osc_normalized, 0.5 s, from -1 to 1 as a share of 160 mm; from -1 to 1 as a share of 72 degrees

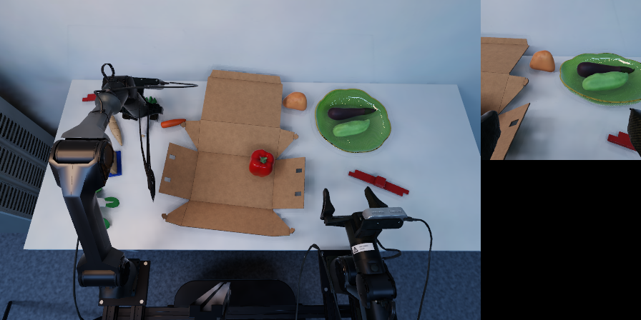R 181 -288 166, 97 4 -25, 4 -100 0, 100. L 483 289 22, 16 -1 -99, 8 100 0, 60. Camera -2 -2 863, 36 -2 -93, -1 -100 2

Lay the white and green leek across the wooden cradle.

[0.000, 0.000, 0.000, 0.000, 0.000, 0.000, -1.00, 0.002, -0.004, -0.033, 0.000, 0.005, 0.000, 0.65]
